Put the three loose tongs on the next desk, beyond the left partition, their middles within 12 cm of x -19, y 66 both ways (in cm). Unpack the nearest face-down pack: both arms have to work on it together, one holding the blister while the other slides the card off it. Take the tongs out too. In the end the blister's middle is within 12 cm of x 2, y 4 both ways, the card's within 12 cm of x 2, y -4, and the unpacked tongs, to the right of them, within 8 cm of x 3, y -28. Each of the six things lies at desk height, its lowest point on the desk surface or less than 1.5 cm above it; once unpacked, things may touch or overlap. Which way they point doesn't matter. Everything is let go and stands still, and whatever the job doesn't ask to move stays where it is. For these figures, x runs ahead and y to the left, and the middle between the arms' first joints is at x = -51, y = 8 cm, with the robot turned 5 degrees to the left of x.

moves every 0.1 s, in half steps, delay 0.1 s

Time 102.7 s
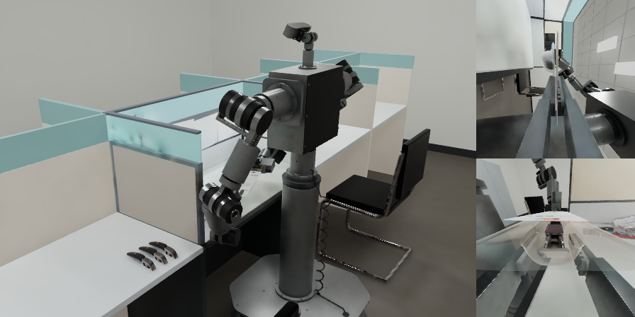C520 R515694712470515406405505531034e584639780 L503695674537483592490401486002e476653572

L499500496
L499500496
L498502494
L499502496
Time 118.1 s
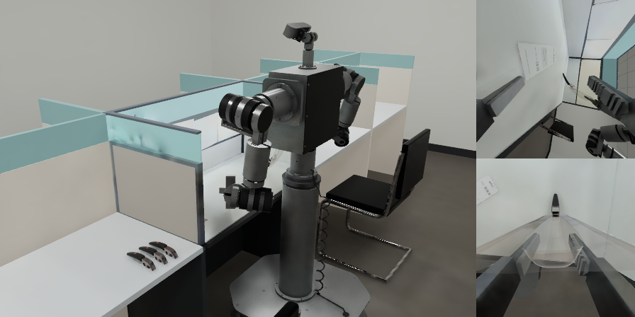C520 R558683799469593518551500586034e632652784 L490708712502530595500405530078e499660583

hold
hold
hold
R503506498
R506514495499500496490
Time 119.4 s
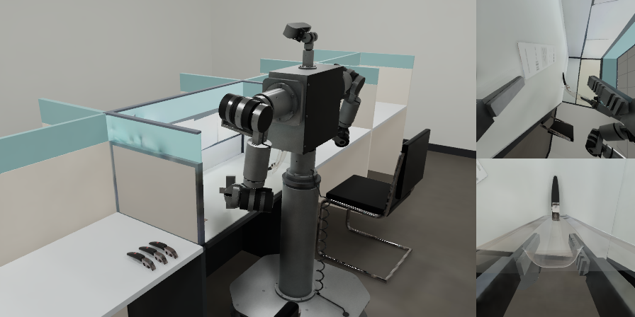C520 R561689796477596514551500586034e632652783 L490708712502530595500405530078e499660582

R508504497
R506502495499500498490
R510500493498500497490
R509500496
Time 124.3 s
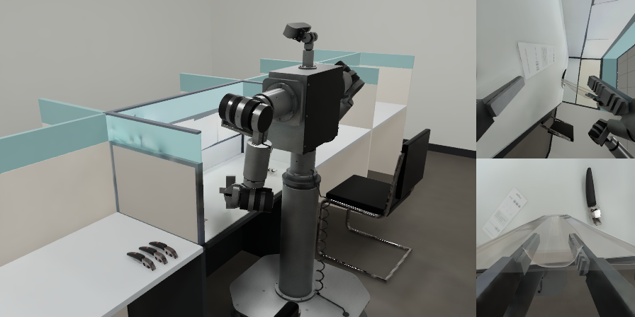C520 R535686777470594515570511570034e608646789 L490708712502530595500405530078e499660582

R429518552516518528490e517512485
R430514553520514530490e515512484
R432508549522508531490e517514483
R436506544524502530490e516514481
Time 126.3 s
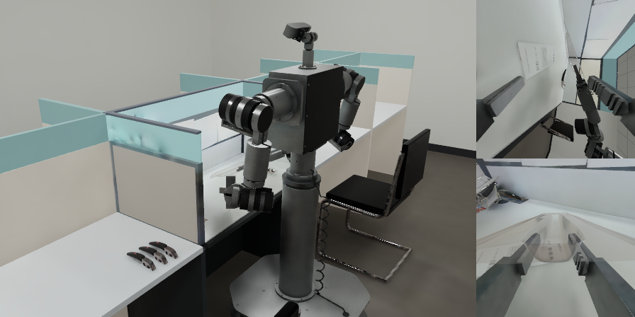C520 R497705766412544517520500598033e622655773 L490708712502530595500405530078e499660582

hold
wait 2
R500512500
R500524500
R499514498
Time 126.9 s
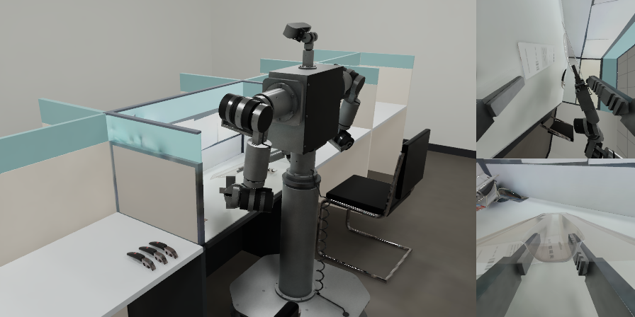C520 R497707766412544517519500598033e621656773 L490708712502530595500405530078e499660582

R499512498
R500522500
R500520500
R499516498
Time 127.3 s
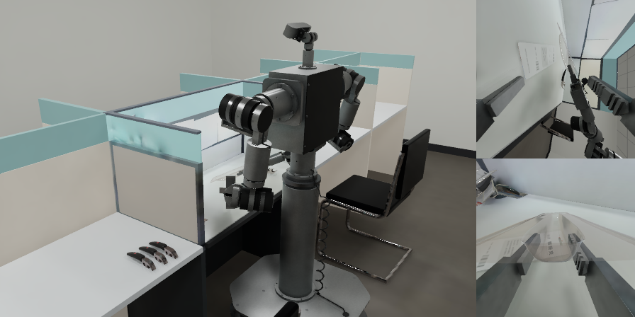C520 R498711766412544517520501598033e620656772 L490708712502530595500405530078e499660582

R500510500
R500506500
R500504500501500502540
R500500500501500502540
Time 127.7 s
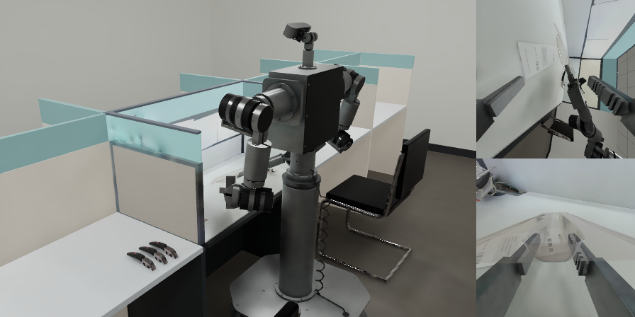C520 R498714765412544517519500598044e620656771 L490708712502530595500405530078e499660582

R499500498502498499533
R499500498500500500508
hold
hold
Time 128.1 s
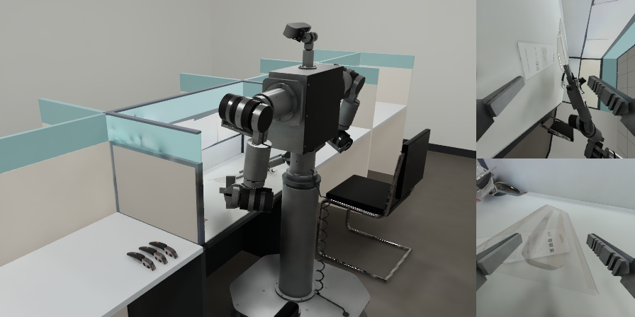C520 R497714765412543517519500598077e619656771 L490708712502530595500405530078e499660582

hold
hold
R512500499
R524500495
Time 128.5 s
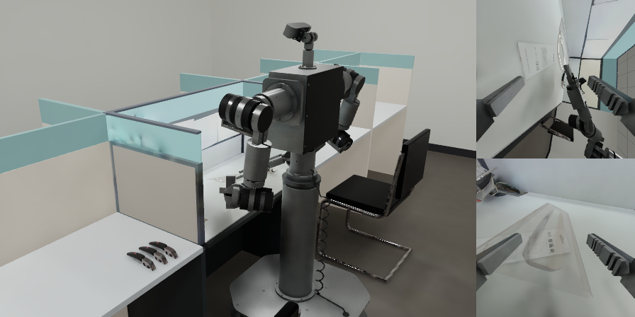C520 R498713765411543517519500598077e620656771 L490708712502530595500405530078e499660582

R518500497
R516502498
R525500497
R518500497
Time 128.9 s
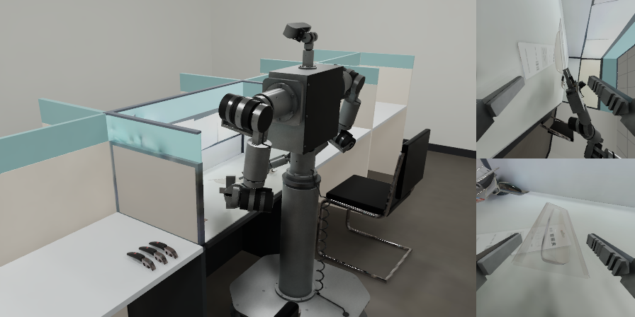C520 R502714764411543517519501598077e623656771 L490708712502530595500405530078e499660582

R516502498
R525500497
R518502497
R516502498
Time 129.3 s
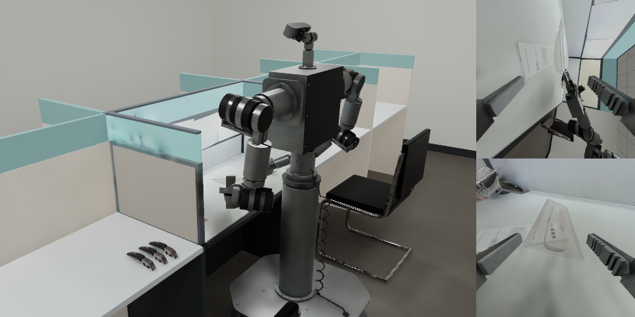C520 R506714763412544517519501598077e627656772 L490708712502530595500405530078e499660582

R523500498
R516500498
R518500497
R524500495
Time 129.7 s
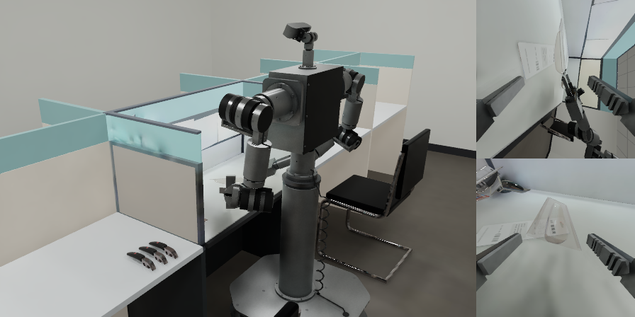C520 R510714762411543517519500598077e631656772 L490708712502530595500405530078e499660582

R516502498
R516500498
R519500496
R518502497
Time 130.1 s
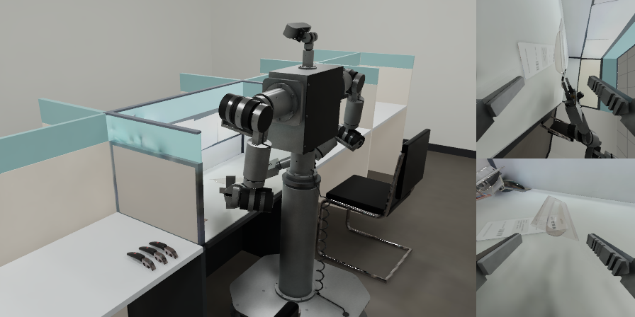C520 R514714761412543517519500598077e634656772 L490708712502530595500405530078e499660582

R516498498
R516494498
R513496498
R510498500
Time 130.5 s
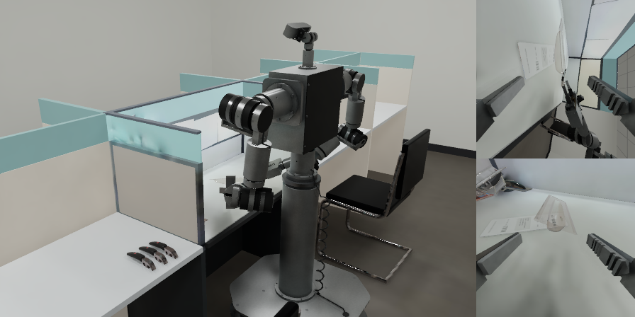C520 R517713761411543517519501598077e637655772 L490708712502530595500405530078e499660582

R514490499
R518482497
R512490499
R509488499
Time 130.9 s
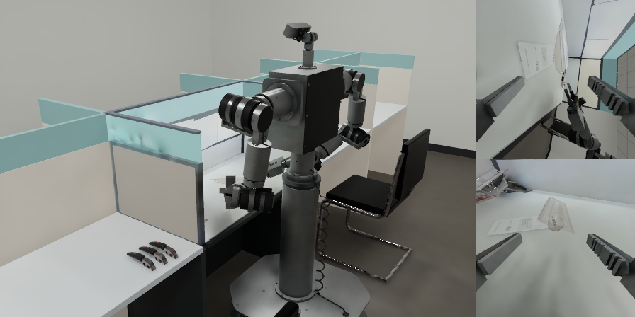C520 R520711760411543517519501598077e641655772 L490708712502530595500405530078e499660582

R512478499
R510484500
R504496499
hold
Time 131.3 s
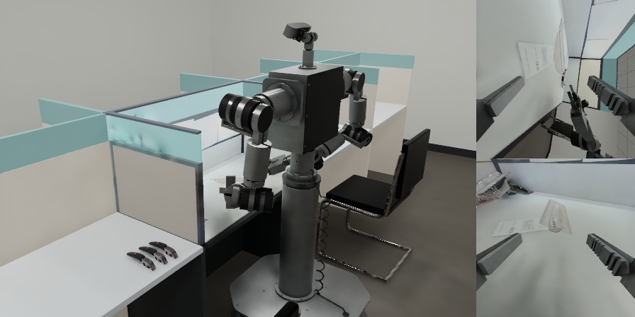C520 R522707760411543517519501598077e643654773 L490708712502530595500405530078e499660582

hold
hold
hold
hold
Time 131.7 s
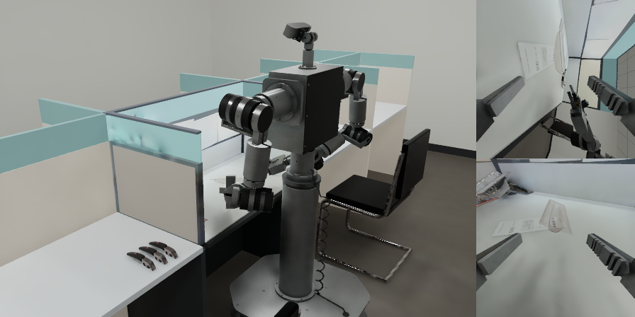C520 R522707760411543517519501598077e643654773 L490708712502530595500405530078e499660582

hold
hold
hold
hold
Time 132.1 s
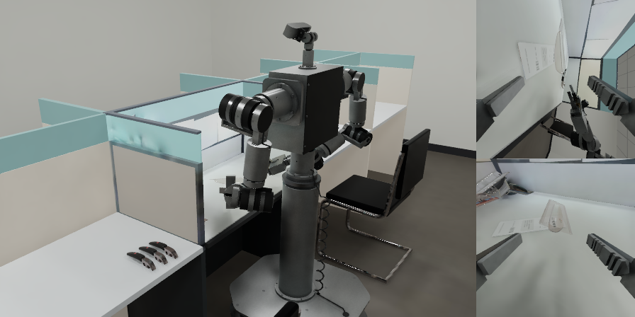C520 R522707760411543517519501598077e643654773 L490708712502530595500405530078e499660582

hold
hold
hold
hold
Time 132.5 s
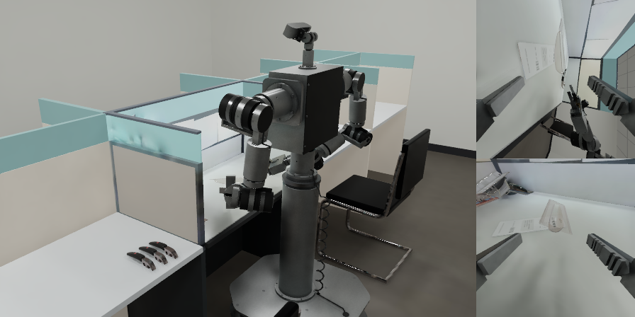C520 R522707760411543517519501598077e643654773 L490708712502530595500405530078e499660582

done
